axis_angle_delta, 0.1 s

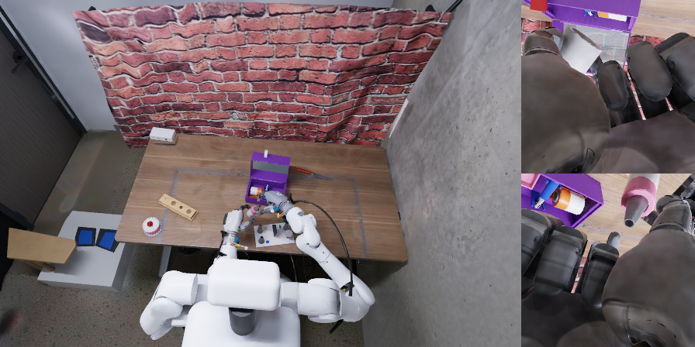R 458 -8 198, -2 44 -90, -100 -1 1, 53, tips -66 -133 235, -62 -196 236, -28 -144 134, -8 -148 132, 10 -153 129. L 455 33 130, 56 -47 -68, 79 56 26, 34, tips -68 144 219, -69 189 220, -32 146 135, -10 144 129, 6 152 117. Camera -191 -40 1440, 56 3 -83, 8 -100 2

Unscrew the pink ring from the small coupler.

right rotation: -0.20 0.94 -0.26 0.1; gripper: 5.6; thumb: 0.0 -0.1 0.0; index: 0.0 0.0 0.0
left position: 0.1 -0.2 0.3; rotation: -0.44 -0.90 -0.02 0.5; gripper: 0.0; index: 0.0 0.0 0.0; middle: 0.0 0.0 0.0; ring: 0.0 0.0 0.0
